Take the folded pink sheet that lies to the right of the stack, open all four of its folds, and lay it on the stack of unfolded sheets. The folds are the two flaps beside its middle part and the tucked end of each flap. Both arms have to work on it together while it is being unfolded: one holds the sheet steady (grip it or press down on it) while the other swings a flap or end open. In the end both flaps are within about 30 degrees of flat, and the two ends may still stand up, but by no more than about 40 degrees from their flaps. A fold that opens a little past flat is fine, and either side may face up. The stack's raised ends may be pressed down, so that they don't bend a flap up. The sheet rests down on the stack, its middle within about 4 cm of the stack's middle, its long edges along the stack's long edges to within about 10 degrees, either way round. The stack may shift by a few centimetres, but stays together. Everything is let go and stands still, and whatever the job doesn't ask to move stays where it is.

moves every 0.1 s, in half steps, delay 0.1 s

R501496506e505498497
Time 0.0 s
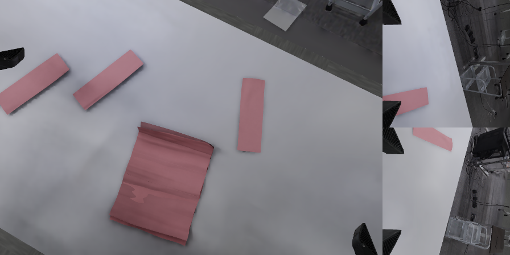C579 R597638229507558581600501490108e520628145 L401638328562559551563500423109e362620215

R502484523502496495500e520494495
R502466546503488488500e539486490
R497454566501484484500e559476485
R488448581500480482500e576466483
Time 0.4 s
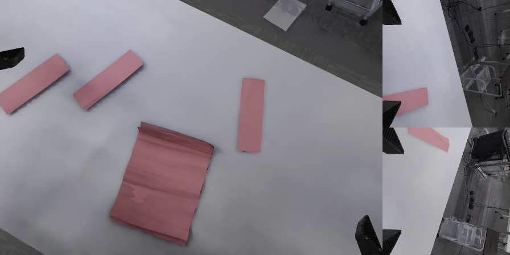C579 R597632237506557582600495496108e528625143 L401638328562559551563500423108e362620215

R473448591499476480500e587456482
R460458593496474482500e594444483
R444476587491474482500e599432485
R434496574485474483500e599420488
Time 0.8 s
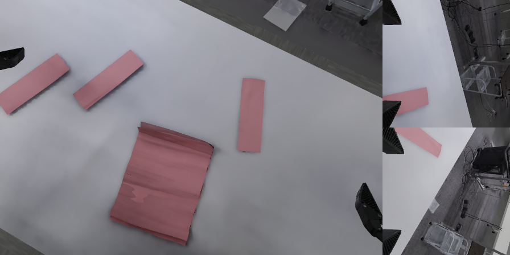C579 R591625254500557582598485510108e542616140 L401638328562559551563500423108e362620215

R424520555480476485500e596410491
R426542531473478486500e589402497
R433558504469482486500e580398504
R447568479466486485500e568396507
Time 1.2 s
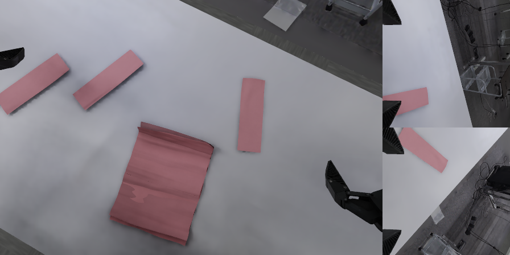C579 R577629264494568573594479527108e561599139 L401638328562559551563500423108e362620215

R462572458464490486500e558398510
R477572444466494485500e546404513
R490560438468496484500e535416512
R496552437472496487500e524430513
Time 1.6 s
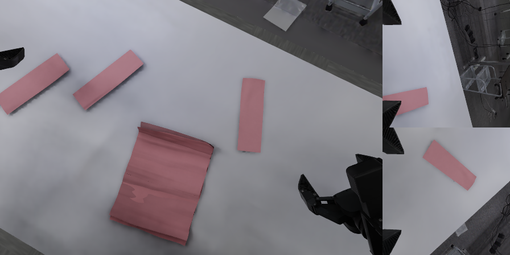C579 R570643255498584555590478537108e571580140 L401638328562559551563500423108e362620215

R502534450480498490500e516448510
R502520468488500493500e509468505
R501510484494500496500e504486503
hold
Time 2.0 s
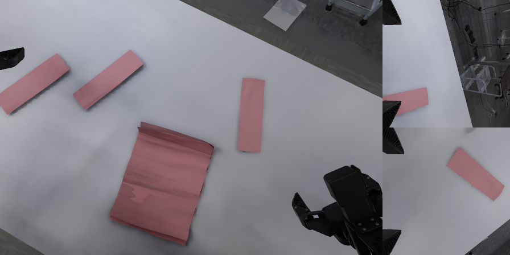C579 R570650247503590544589477541108e575571142 L401638328562559551563500423108e362620215

hold
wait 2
R501500502501500502500e499500498
R500508504503506505500e497508499
R501520506503514510500e496520502
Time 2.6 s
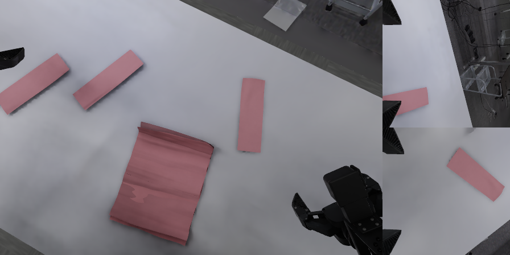C579 R570650247503590544589478540108e575571142 L401638328562559551563500423108e362620215

R493532512504520513500e495534507
R491538522506524517500e494544512
R480546527504526522500e494552519
R470550535503528525500e492556530
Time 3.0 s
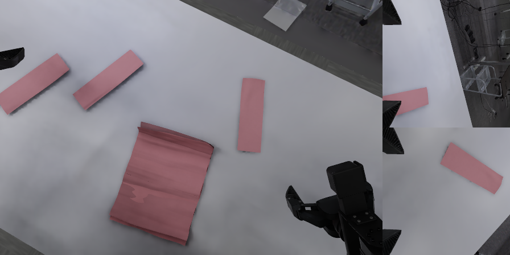C579 R569657249500589546596486526108e574577144 L401638328562559551563500423108e362620215

R457552543501528526500e492558544
R447552550499526525500e494558556
R436550556495524522500e494554570
R428546557492520520500e493548581
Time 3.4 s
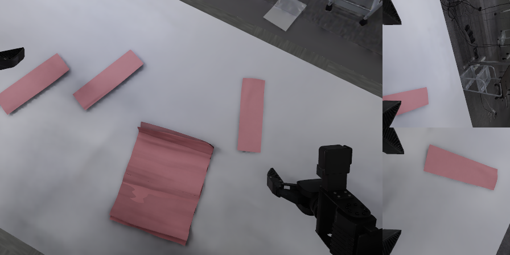C579 R560668257494589545600503506108e572588153 L401638328562559551563500423108e362620215

R422542555485516516500e492538593
R425534552483512511500e493526599
R434524547482506504500e492512602
R446518540481504498500e491502600
